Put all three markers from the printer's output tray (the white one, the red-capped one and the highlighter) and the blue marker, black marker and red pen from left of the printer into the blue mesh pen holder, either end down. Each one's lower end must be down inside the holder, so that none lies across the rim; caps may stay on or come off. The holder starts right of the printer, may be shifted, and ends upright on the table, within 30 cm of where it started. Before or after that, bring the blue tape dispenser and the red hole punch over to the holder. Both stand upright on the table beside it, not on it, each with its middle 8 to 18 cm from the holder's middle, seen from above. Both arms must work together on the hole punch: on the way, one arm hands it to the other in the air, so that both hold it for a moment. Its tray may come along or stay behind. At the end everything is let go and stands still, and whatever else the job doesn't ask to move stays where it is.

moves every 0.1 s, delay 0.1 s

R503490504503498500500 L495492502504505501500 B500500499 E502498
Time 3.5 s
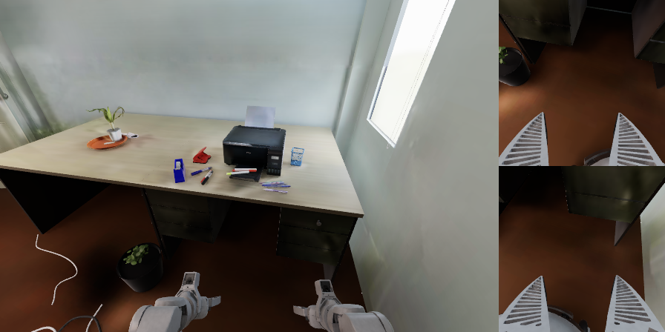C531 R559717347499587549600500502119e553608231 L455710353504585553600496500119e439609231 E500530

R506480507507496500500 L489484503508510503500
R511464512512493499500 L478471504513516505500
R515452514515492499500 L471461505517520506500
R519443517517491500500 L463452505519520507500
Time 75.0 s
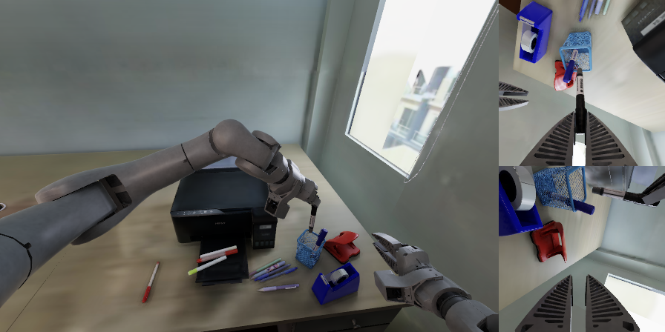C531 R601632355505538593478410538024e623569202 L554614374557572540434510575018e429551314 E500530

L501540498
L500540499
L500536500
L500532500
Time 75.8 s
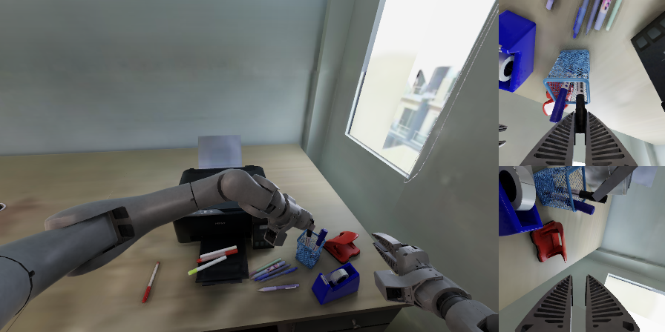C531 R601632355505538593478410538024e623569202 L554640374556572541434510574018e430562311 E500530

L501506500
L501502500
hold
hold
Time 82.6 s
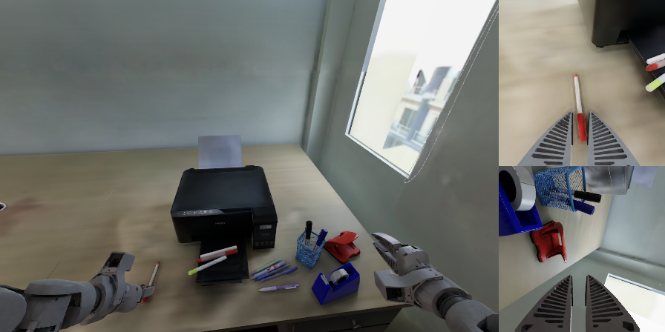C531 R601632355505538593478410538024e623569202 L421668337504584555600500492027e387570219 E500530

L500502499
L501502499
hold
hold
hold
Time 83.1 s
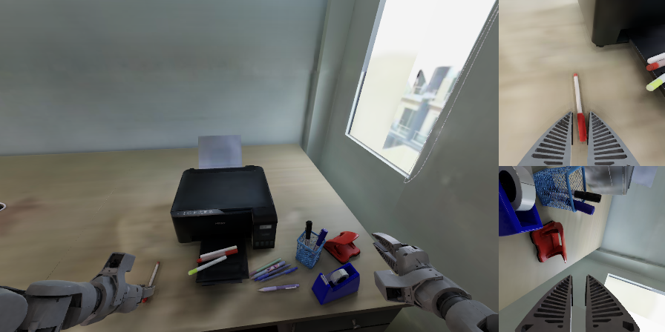C531 R601632355505538593478410538024e623569202 L421668337504584555600500492027e387570219 E500530

hold
hold
L500500500501500499474
L500500500501500499474
L499500499500499500490
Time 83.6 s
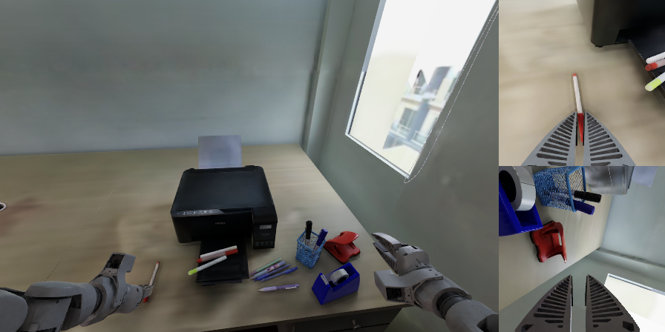C531 R601632355505538593478410538024e623569202 L421668337505583555600500492011e387570219 E500530

L499500500500500500490
L501500499500500500490
L501489500
L500478500
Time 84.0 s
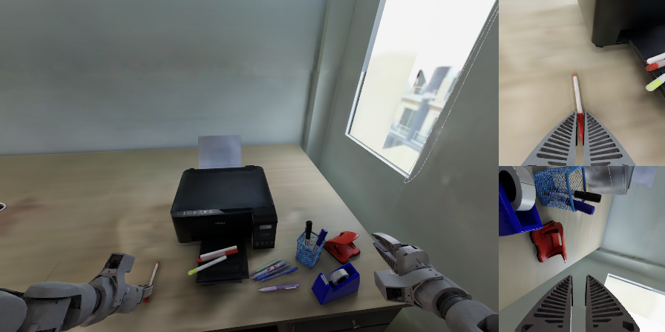C531 R601632355505538593478410538024e623569202 L421668337504583555600500492011e387570219 E500530

L514464504500505501490
L526456507500510501490
L543459517502518503490
L556468522503523505490
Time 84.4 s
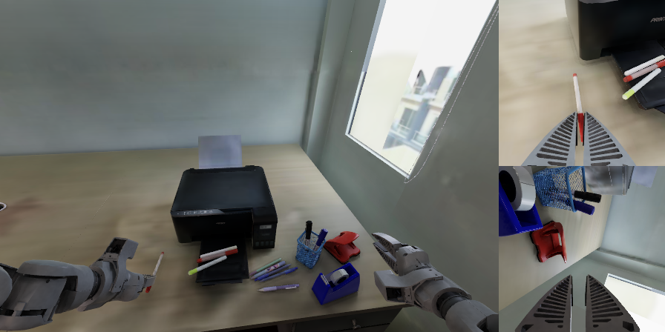C531 R601632355505538593478410538024e623569202 L429654339509584554599501483011e385566223 E500530

L564473523504528507490e487462563
L563473526505531509490e491458569
L561475526508535511490
L559470532512539513490
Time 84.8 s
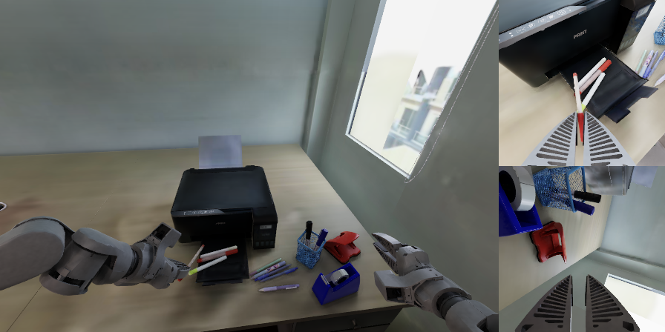C531 R601632355505538593478410538024e623569202 L456649343524584548583509445011e382556246 E500530

L555470528513541515490
L554471525514543515490e511492554
L553472520515545515490e511486548
L550475515516546516490e511485543
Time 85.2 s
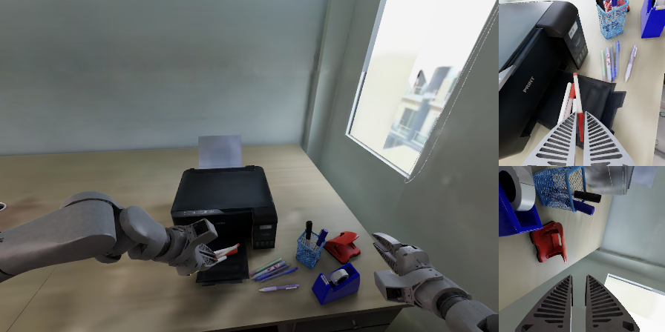C531 R601632355505538593478410538024e623569202 L476645348533584543541529413011e384553266 E500530

L551477510518549517490e511486538
L551478507519552518490e512489535
L550479504521554519490e513491531
L547482503522553519490e514494529
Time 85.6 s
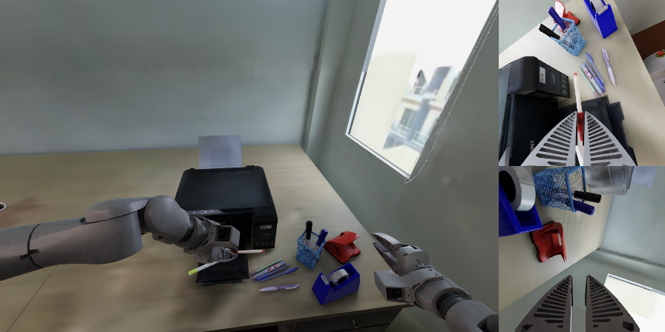C531 R601632355505538593478410538024e623569202 L492640350540583539484548414011e388550279 E500530

L544483503521549517490
L542483504519543514490
L541482505520540513490
L543481505521540512490
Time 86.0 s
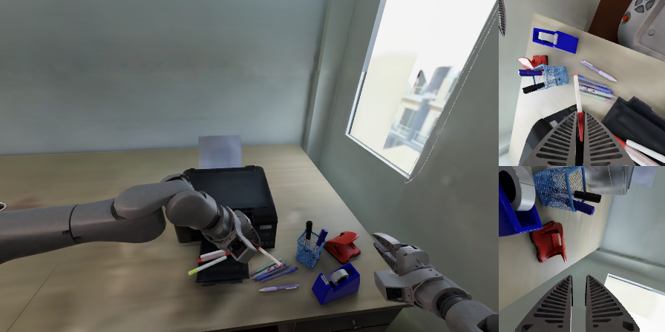C531 R601632355505538593478410538024e623569202 L509634351545583534427556460011e394548289 E500530

L545478507522540512490
L547475510524539512490
L551470513526537512490
L554468515527536513490
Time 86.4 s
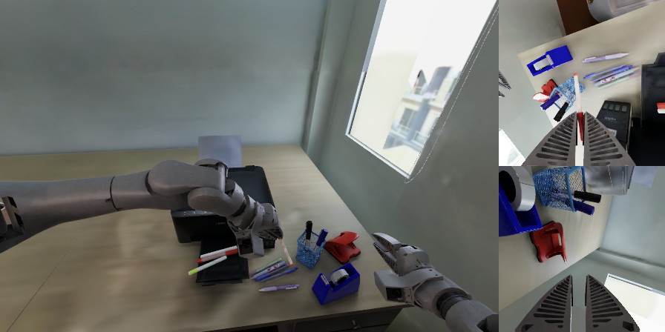C531 R601632355505538593478410538024e623569202 L526627355549580535413543523011e405543302 E500530

L556466517528534513490e545482531
L556466518529532513491e547481527
L547475514524525511491
L537483511518518509491
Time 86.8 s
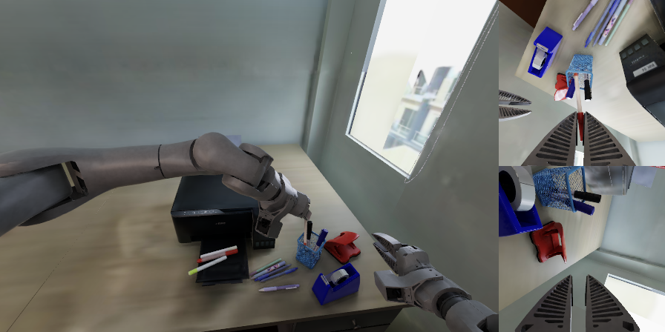C531 R601632355506538593478410538024e623569202 L546614363552574543429509570011e420537313 E500530

L523494507511511506491
L513501503507506504491
L505504500503503502491
L502502499
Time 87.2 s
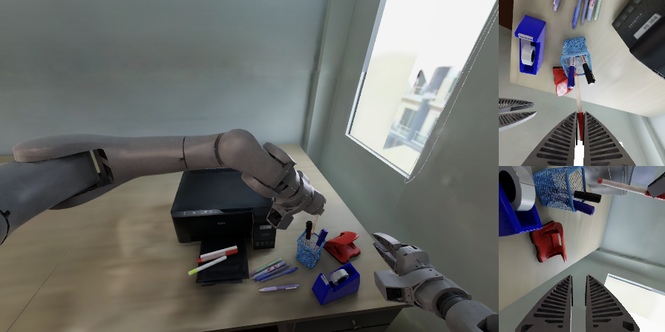C531 R601632355505538593478410538024e623569202 L555612366553571547439493579011e429533317 E500530

hold
hold
hold
hold
hold
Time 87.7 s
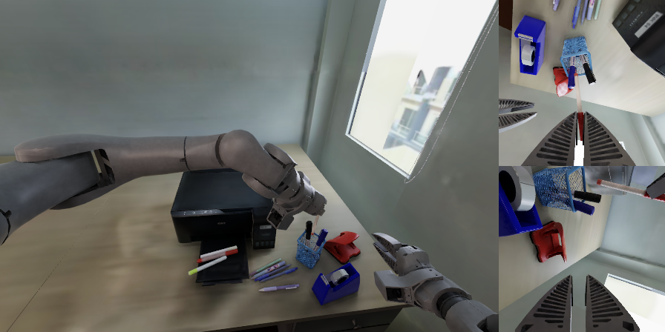C531 R601632355505538593478410538024e623569202 L555612366553571546440493580011e430534317 E500530

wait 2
L500509500500499500507
L499518501
L500530500
L501536499
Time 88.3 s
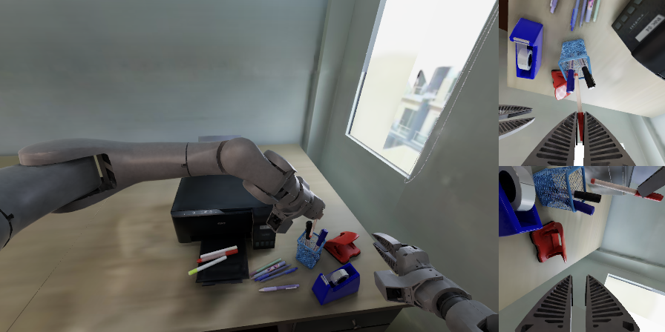C531 R601632355505538593478410538024e623569202 L554617367552571547440491579011e430536317 E500530

L501539498
L502539498
L502535498
L502531497
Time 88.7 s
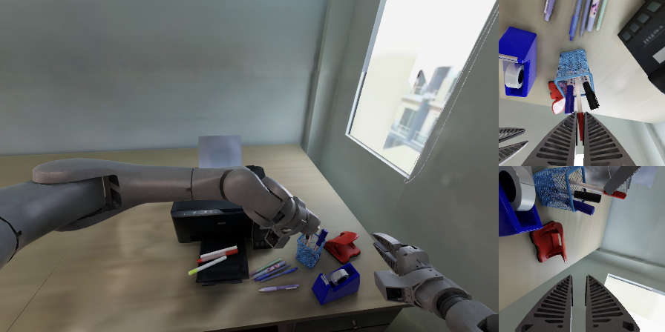C531 R601632355505538593478410538024e623569202 L554632367552571547440491579011e431544316 E500530

L501525498
L501522498
L502516499
L502512498
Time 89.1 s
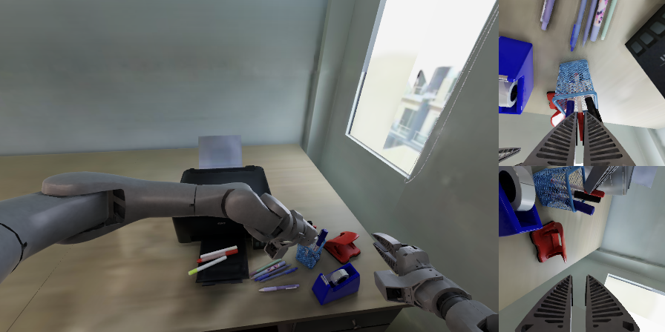C531 R601632355505538593478410538024e623569202 L554642367552571547440492579011e432549316 E500530

L502506499
L501502499
hold
hold
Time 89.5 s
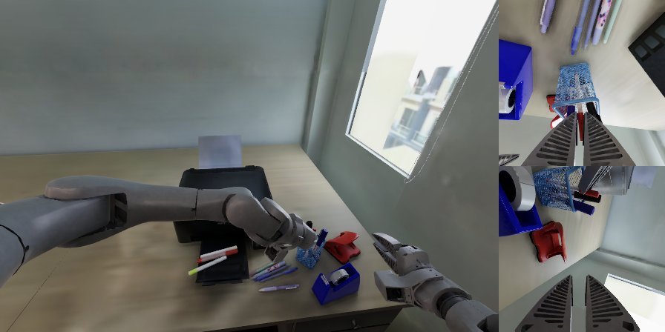C531 R601632355505538593478410538024e623569202 L554645366552571547440492579011e433551316 E500530

hold
hold
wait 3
L500500500500500499514
L501500500500500499509
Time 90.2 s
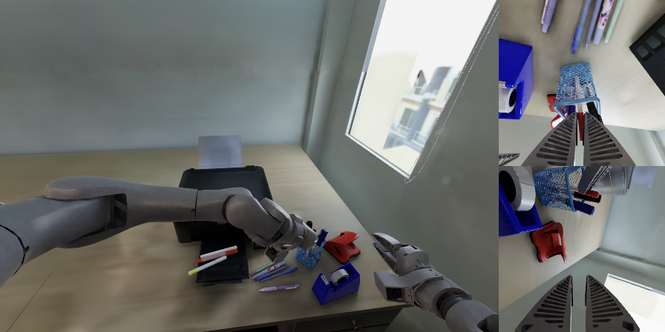C531 R601632355505538593478410538024e623569202 L555645366553571547439493579013e433551315 E500530

hold
hold
hold
hold
